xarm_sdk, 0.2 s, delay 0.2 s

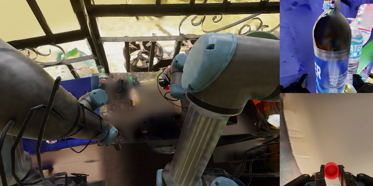R 552 -225 20, 13 0 -99, 10 99 2, 29. L 418 334 26, 14 64 -75, -30 75 59, 88. Camera 78 8 867, 46 -6 -89, -4 -100 5
right.set_servo_cartesian([551.7, -224.9, 20.2, 179.1, 7.1, 174.0])
right.set_gripper_position(279)
left.set_servo_cartesian([418.1, 334.2, 25.9, 142.0, 17.6, -171.4])
left.set_gripper_position(849)

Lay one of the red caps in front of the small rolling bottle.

right.set_servo_cartesian([551.7, -224.9, 18.9, 178.9, 7.1, 174.0])
right.set_gripper_position(0)
left.set_servo_cartesian([420.6, 349.9, 9.9, 141.9, 17.6, -171.5])
left.set_gripper_position(843)
